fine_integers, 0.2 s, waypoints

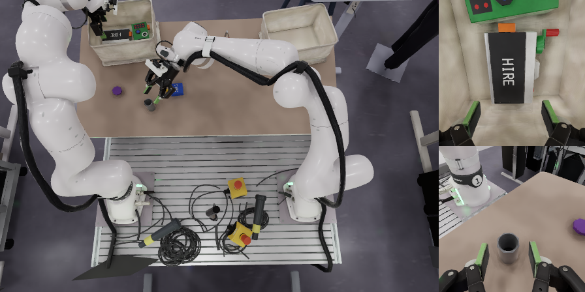R 367 266 75, -62 61 -49, 70 72 0, 60. L 688 489 104, 0 0 -100, -100 -9 0, 82. Camera -141 -26 1069, 28 0 -96, -1 -100 -1
36661,26588,7452,-7970,-19588,-4704,5958,68766,48927,10441,23194,-21150,-61,8173

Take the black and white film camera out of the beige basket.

36437,26187,8611,-8318,-19480,-4641,5928,68848,48938,9731,23163,-21135,-14,8240
